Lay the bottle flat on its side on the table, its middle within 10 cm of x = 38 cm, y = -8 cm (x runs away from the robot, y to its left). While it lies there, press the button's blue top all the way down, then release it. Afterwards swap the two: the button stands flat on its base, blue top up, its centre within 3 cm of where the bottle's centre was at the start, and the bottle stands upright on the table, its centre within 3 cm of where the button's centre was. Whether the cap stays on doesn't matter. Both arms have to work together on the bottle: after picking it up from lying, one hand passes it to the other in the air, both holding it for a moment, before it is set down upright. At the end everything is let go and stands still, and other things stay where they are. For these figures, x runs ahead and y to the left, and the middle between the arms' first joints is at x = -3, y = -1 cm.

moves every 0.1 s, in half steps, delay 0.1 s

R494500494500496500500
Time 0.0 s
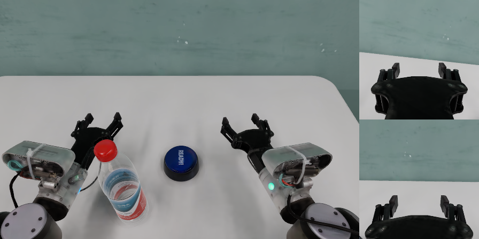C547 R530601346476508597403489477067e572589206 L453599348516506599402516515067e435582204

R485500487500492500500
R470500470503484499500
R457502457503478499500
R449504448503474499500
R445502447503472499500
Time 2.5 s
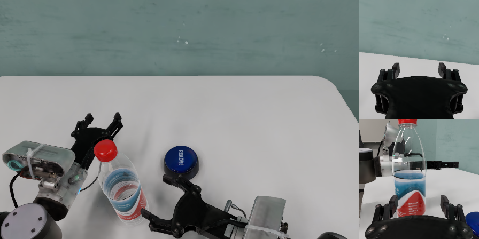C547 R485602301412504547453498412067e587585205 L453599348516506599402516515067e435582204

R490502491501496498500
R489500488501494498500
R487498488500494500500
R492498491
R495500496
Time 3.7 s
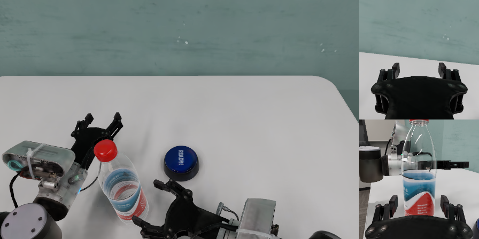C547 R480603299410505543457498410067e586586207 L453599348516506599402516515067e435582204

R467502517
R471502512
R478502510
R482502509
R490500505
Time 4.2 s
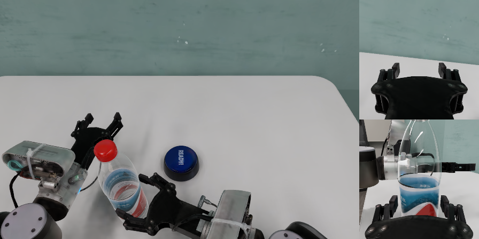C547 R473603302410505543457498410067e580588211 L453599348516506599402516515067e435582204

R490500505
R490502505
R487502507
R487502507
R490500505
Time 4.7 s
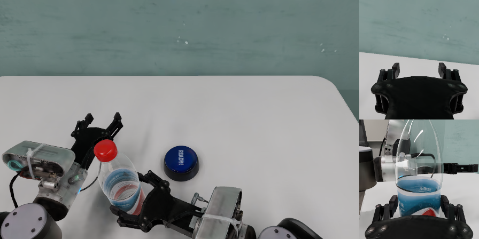C547 R470603304410505543457498410067e578588213 L453599348516506599402516515067e435582204

R495502503500498500475
R497502501500498500475
R500502500500500500481
R500502500498500499483
R500502500498500499485
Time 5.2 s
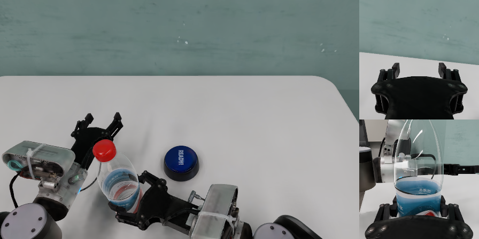C547 R469603304409504542458498409057e577588214 L453599348516506599402516515067e435582204

R500502500500500500486
R500502500500500500486
hold
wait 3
R502494501
R503486499
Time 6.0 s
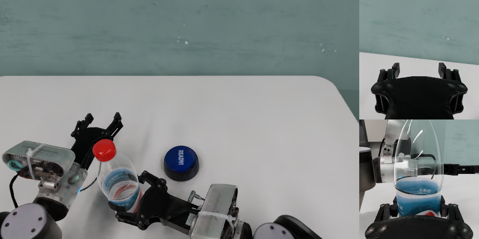C547 R469603304409505542458498409056e578588214 L453599348516506599402516515067e435582204

R513476500499500491490
R523466501498498487490
R538460506498496480490
R546458506497494476490
R554460508498494472490
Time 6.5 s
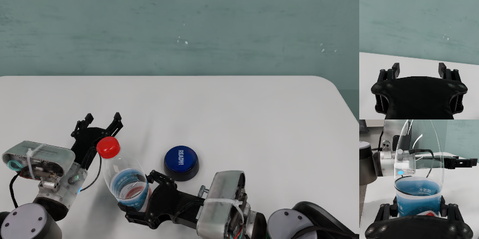C547 R475602304410521539460498409056e583586215 L453599348516506599402516515067e435582204

R556464507497494470490
R556468507497492468490
R556468509497492468490
R556476509497492468490
R556480509497492468490
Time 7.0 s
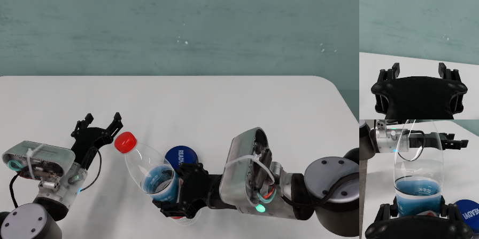C547 R491600304420551531465502406056e595581224 L453599348516506599402516515067e435582204

R555490507496492465490
R554494508496492465490
R555496507496492467490
R556500507496492467490
R556504509496492465490
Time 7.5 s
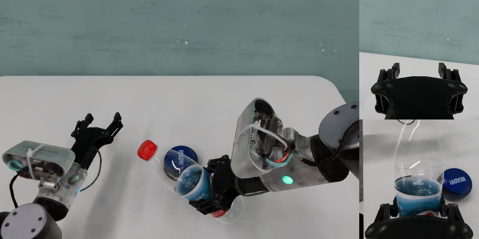C547 R506602304439576521472504404056e603571238 L453599348516506599402516515067e435582204

R556508509494492465490
R558510510494492465490
R560514510494492465490
R560518510494492465490
R560522508493492462490
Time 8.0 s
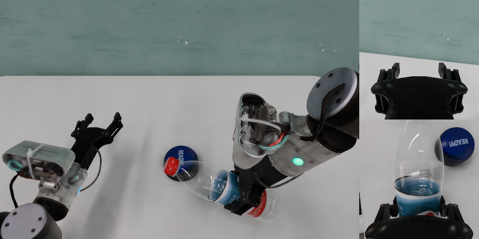C547 R522607305465593511479503402056e608557252 L453599348516506599402516515067e435582204

R560522508492492464490e502426553
R554520508495492469490e500428548
R540510512499494477490
R529512509499496483490
R521514507498496487490
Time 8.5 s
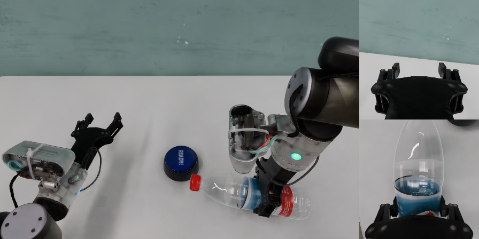C547 R535614305490599503485502401056e608543262 L453599348516506599402516515067e435582204

R520514504498496487490
R513508504499496491490e494468519
R507508504500498494490e495470517
R510508509502498494490
R503508505
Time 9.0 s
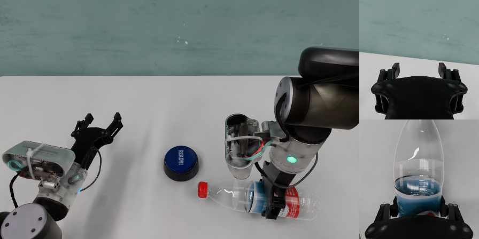C547 R539618306499600500487500401056e606539266 L453599348516506599402516515067e435582204

R501508503501498498490
R499504502
R499506502e498488508
R499510502e498488506
R502510501
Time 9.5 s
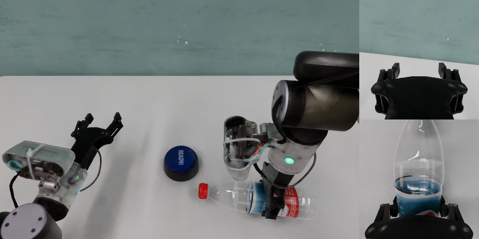C547 R539619306500600501487501401056e606538267 L453599348516506599402516515067e435582204

R503508499
R504508499
R504508499
R504508499
R504508499
R504508499
R504508499
R504508499501500498514 L507502498497504501500
R504508499501500498511 L514502496497506503500
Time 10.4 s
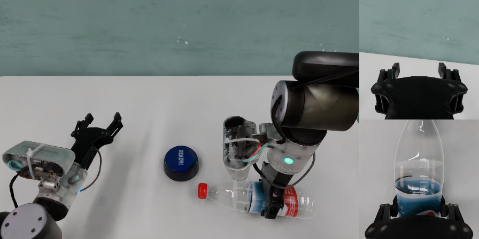C547 R539619306500600501487501401057e606537267 L453599348517506598402516516067e435582204

R503508497498500499508 L528504490493512508491
R499502497 L542508486488518511491
R500494500 L553510483485524514485
R500486500 L560510481484528518489
R498468499 L565506480484530518484
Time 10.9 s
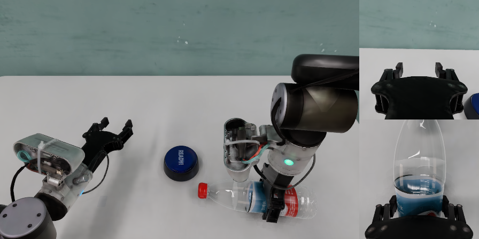C547 R540620306501600500487500401066e606536267 L462602345530518594405509528053e431581204

R496456499e505458510 L565506480484530518489
R495450503e502438515 L565506480484530518484
R497448510 L564506482484528518489
R495460509 L564506482485528516483
R493472508 L565506480485530516488
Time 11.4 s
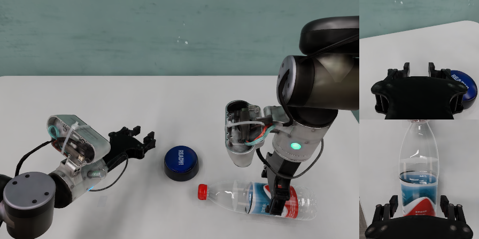C547 R539610306500600499487499401066e606526270 L478605340548538579414502551030e424578211

R495486503 L562506482484530518483
R497494501 L560504483486528517489
L537502490493518510493
L528510492493514510493
Re497484503 L528518492491514510494
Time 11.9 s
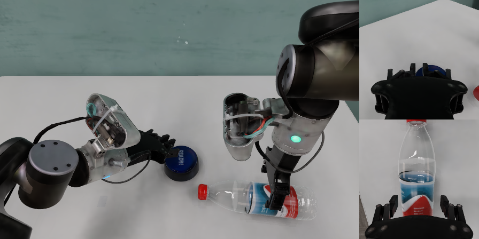C547 R538607307501600500487500401066e605522271 L491607335558553562427499569010e421576221

Re497480503 L531514493493514508500
L516510497496508505500
L512510495497504503500
L509514497497504503500
L512514495497506503500
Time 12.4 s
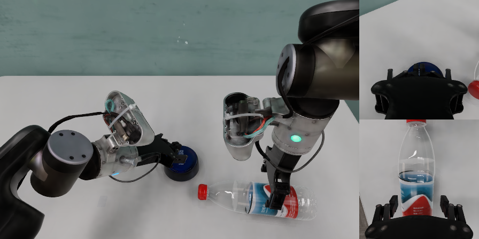C547 R538607307501600500487500401066e605520271 L496610333559560554433499574001e421574226

Re494478505 L511512499
Re494476505 L509510499
R503498505 L506512500
R500500500 L502514501499502502500
L501514498
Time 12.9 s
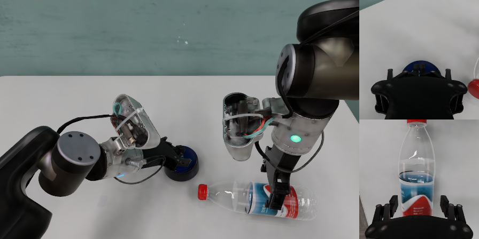C547 R538607307501600500488501401066e604518271 L498613333560561552435499576001e422574227

L502506501
Re497484503
Re497486503
R503500503
hold
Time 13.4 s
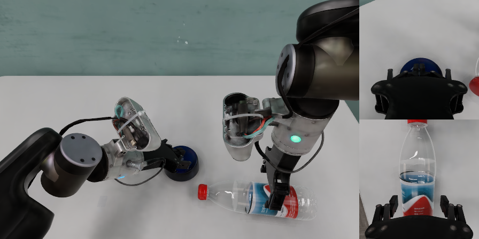C547 R538607307501600500487500401066e604516272 L497615333559561552435499576001e422574228

hold
hold
hold
hold
L500506500
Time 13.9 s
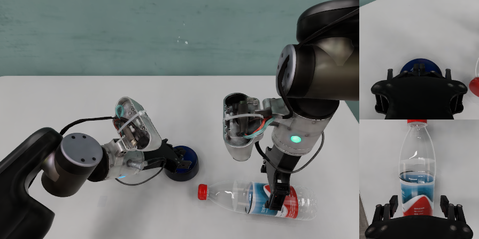C547 R538607307501600500487500401066e604516272 L498615333559561552435499576001e422574228

L500512500
L498516499
L499516497
L499518497
L499518496
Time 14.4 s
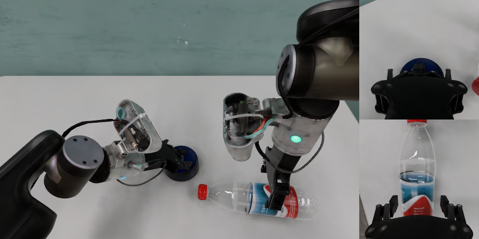C547 R538607307501600500487500401066e604516272 L498616334560561552435498576001e422575228

L497522495
L497524495
L496522492
L494520492
L495520490
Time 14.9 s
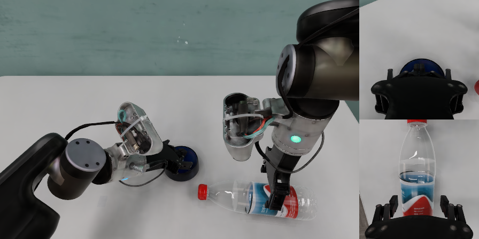C547 R538607307501600500487500401066e604516272 L499617334561560553436498576000e423575228

L495520490
L495520490
L495520490
L495520490
L495520490
L495520490
L495512490496498501510
L495506490496498501510
L498488493496500501540
L501474496496500501540
L518472516497500501540
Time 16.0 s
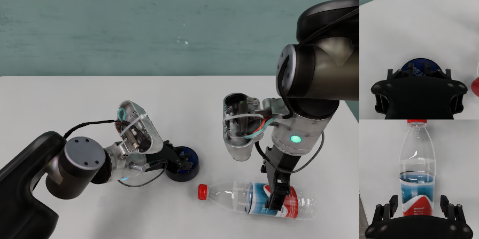C547 R538607307501600500487500401066e604516272 L499616333560561552435499576028e424575228

L532480531500500500523
L543500536502500501511
L537520535
L522532517
L505536506
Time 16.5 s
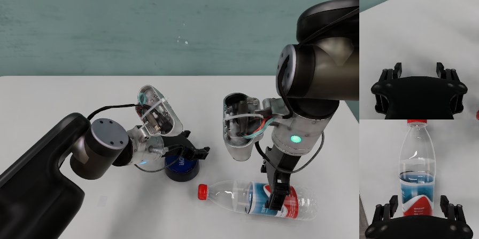C547 R538607307501600500487500401066e604516272 L507615340560561552435498576060e429574235

L486530491
L477520478
L463510465
L457504457
L451504449
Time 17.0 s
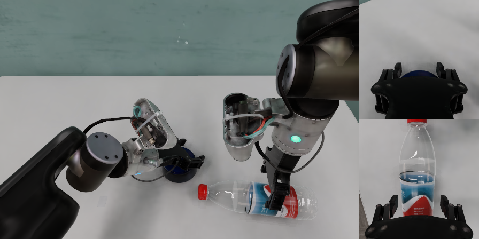C547 R538607307501600500487500401066e604516272 L502619336559561552435498576060e426575231

L450504445
L448504444
L451504443
L449504442
L449502442
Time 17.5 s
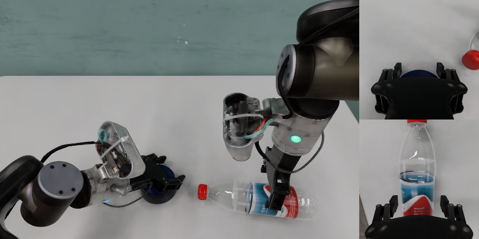C547 R538607307501600500487500401066e604516272 L490619323560561552435498576060e416574217

L450504447
L453504450
L464504461
L475504473
L494498492
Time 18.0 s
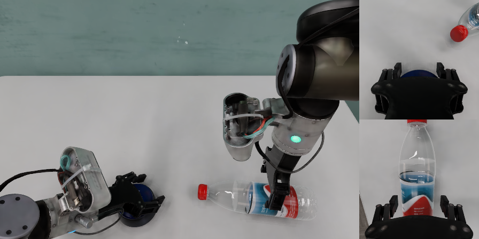C547 R538607307501600500487500401066e604516272 L481619313560561552435498576060e408570206

L506492506
L513462512
L515436511
L510430509
L501440504
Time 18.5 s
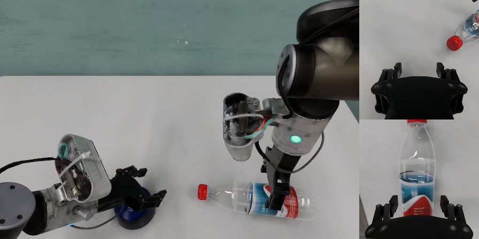C547 R538607307501600500487500401066e604516272 L482612313559562552435499576060e407569207

L497468501
L497488501
hold
hold
R499514497
R500530494
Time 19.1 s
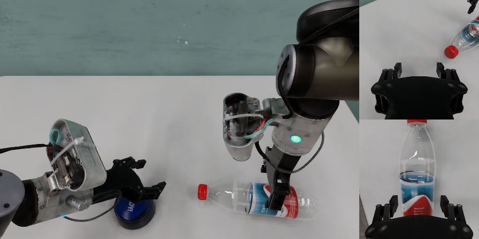C547 R538608307501600500487501401066e604516272 L482606314559561552435498576060e406568208

R500538492
R499532496
R501526498e492496506
R501522498e490490505
R506518502
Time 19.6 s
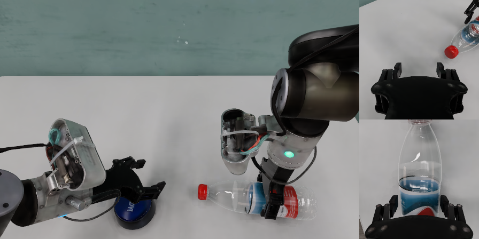C547 R538615306500600500487500401066e603519272 L482606314559561552435498576060e406568208

R502516501
R501516498
R501516498
R501514498e489486507
R501508498500500500475e490484505
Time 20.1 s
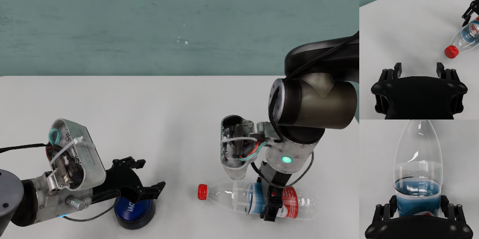C547 R538619306500600500487500401066e602520273 L482606314559561552435498576060e406568208

R506502502501500498475
R502500501501500498480
R502500501501500498483
R502500501500500500484
R502500501500500500485
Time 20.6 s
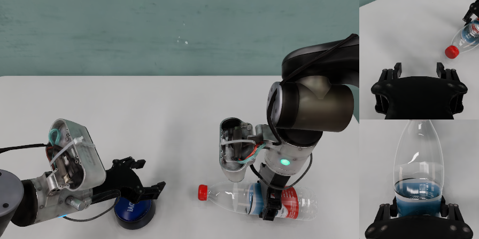C547 R538619306501600500487500401057e601518274 L482606314559561552435498576060e406568208

R502500501500500500485
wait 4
R500492500 L501494503501500498507
R500484500 L501490503501500496507
R492470504505502506490 L503482505504498495505
R483460507507502511490 L505474506507498492500
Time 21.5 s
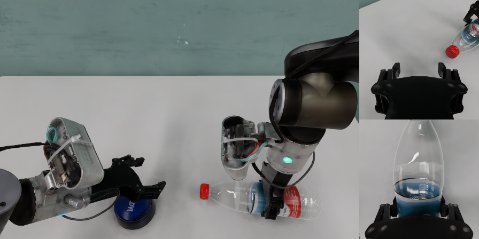C547 R539618306501600500487501401056e602517273 L482605314560560553435499576065e406568208

R473454513509506519490e524476484 L506466508509498490500
R466452516511508526490e530478478 L505462510510498488500
R468456523514508528490 L507458511510496488500
R462460522515510532490 L505460512510496488500
R456462520515510534490 L507458511512498487500
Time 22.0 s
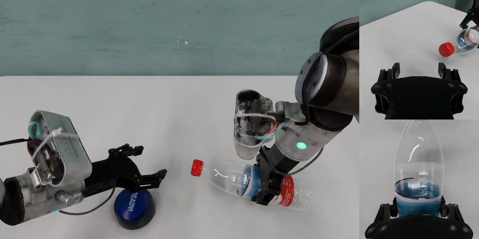C547 R533608310482598510479506402056e609515268 L483596316564551558433499574066e407569205

R459462519515510534490 L505460510512496489500
R459464519515510534490 L505460510510496488500
R459466519515510534490 L505458510510498488500
R457470518515510534490 L505460510510496488500
R459474519515512534490 L505460510510496487500
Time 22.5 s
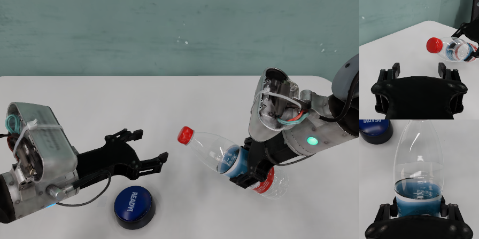C547 R523600316457587526467511406056e618520260 L484586318567538564431499573066e409570203

R459478517515512534490 L506460508510498487500
R459478517515510534490 L503460511510496488500
R459478517515510534490 L505458512510496488500
R461478517515510534490 L507458511510496488500
R461480517515510534490 L505460510510496488500
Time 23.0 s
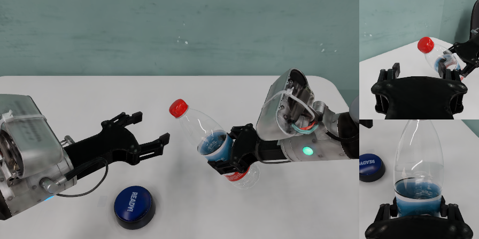C547 R514596321438566542453512412056e621527255 L486576320569526568429501571066e412572202

R461480517515510534490 L506460508510498488500
R462482520515512534490 L505460510510498488500
R461484519515512534490 L505458510512496487500
R461486519515510534490 L505456512512496487500
R462488520515510534490 L503460509510496488500
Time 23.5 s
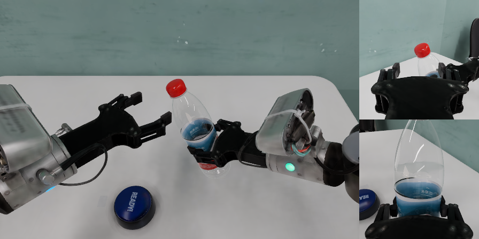C547 R507592326428543555443509419056e620534254 L487567322569514571428501570066e415574201

R477492514509506519490 L502474507506498494500
R478492510507506517490 L503478505504498493500
R476484516510508522490 L502478507504498493500
R474486511508506521490 L502478507506498495500
R483490507505504512490 L501484504
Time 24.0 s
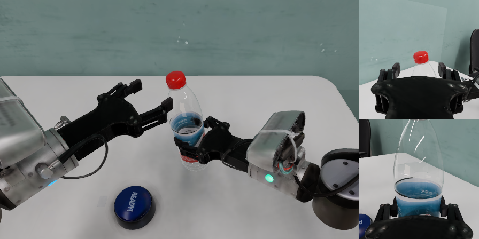C547 R500591330426521564435503424056e614543256 L488561324568505573427503568066e418576202

R485488508505502512490e488524498 L501488503503500497500
R484484510508504515490e485526500 L501490504
R484486512508504515490 L501490504503498497500
R485488508507504513490 L501490504
R487488508505504512490 L501494503
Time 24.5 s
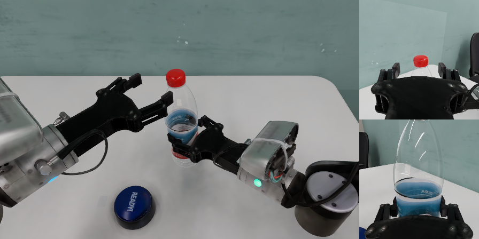C547 R497591331427511567433500426056e611548257 L488558324568502573427503568066e418576202

R487486507505502512490
R490486505504502508490
R492488504
R495486503
R496486501
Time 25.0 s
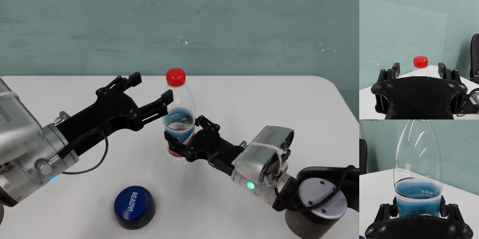C547 R496591332428506569431499427056e609551257 L488558324568502574426503568066e419576202

R496486501
R496486501
R496490501
R496492499
R498496499
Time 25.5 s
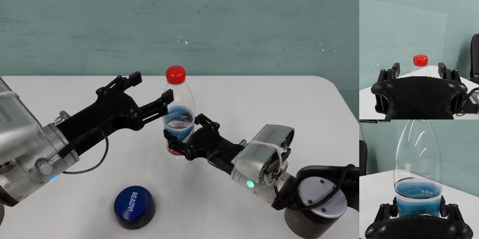C547 R495589333428505569431498428056e608551258 L488558324568502574426503568066e419576202

hold
hold
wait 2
L512502510502500501500
L523502520503500503500
L528504523503502503494
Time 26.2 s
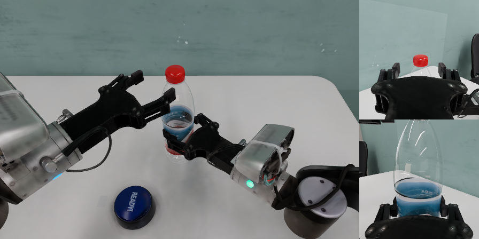C547 R495589332427505569431498427056e608551258 L489558326568501574426502568066e419577203

L524502522502502501494
L519504519502500501495
L516502515
L513502512
L509502511
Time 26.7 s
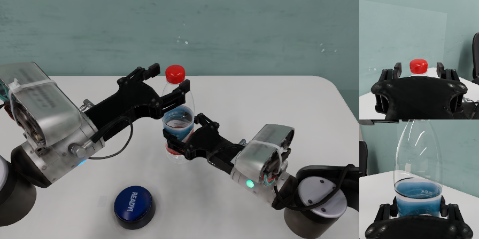C547 R495589332427505569431498427057e608551258 L495558330568500573427500568060e422578209

L509504511
L509504511
L509504511
L506502508
L503502505500500500460
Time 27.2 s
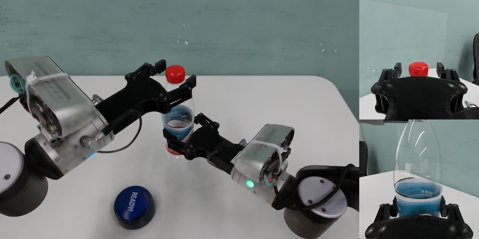C547 R495589332427505569431498427057e608551258 L497558333568500573427500568060e424578212

L499502502500500500460
L500504500500500500468
L500504500499500502486
L500504500499500502487
L500502500500500500487
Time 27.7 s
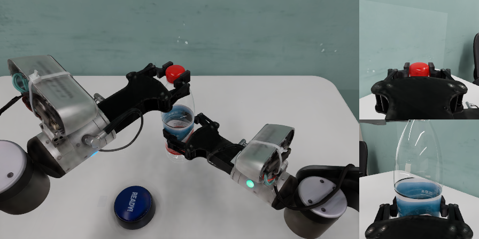C547 R495589332427505569431498427057e608551258 L498558333568500573427499568031e424578213

hold
hold
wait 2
R500500500500500500514
R500500500500500500510
R500500500500500500508
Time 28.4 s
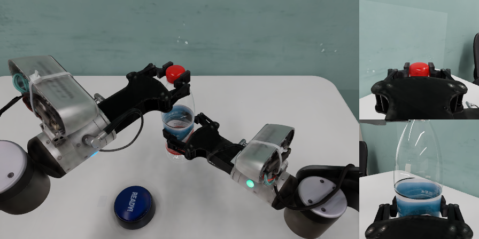C547 R495589333427505569431498427062e608551258 L498559333568500573427499568031e424578213

L500496500
R501506498 L500492500
R501506498 L500492500
R501504498 L500494500
R506504494 L500494500
R512502487 L497496501
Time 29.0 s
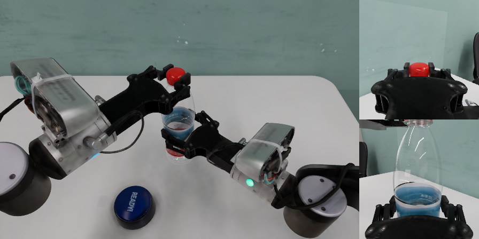C547 R495588333427504569431498427066e609550257 L498559333568501573427499568031e424578212

R529502475
R538500466
R550502459 L500510500
R556500455 L502520501
R536502471 L502520501
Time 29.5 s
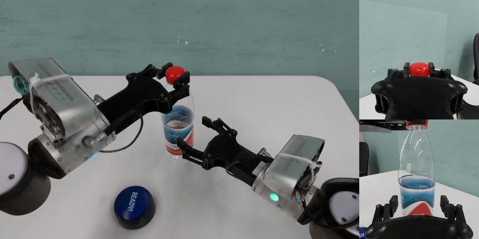C547 R504588326428504569431499427066e616547252 L497559333568500573427499568031e424579212

R536502473 L502534501
R543498469 L502544501
R547504471 L503550499
R533502475 L503538499
R528502477 L502526501
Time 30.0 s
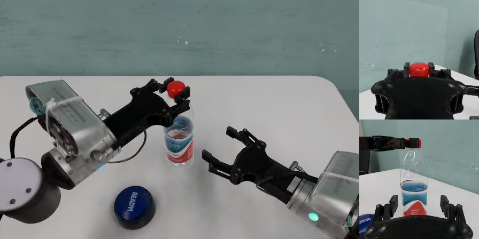C547 R514588319428504569431499428066e623543244 L497567334568500573427499568031e425579211

R524502482 L502524501
R519502485 L503520499
R516500488 L503518499
R512500489 L503514499
R511502491 L503512499
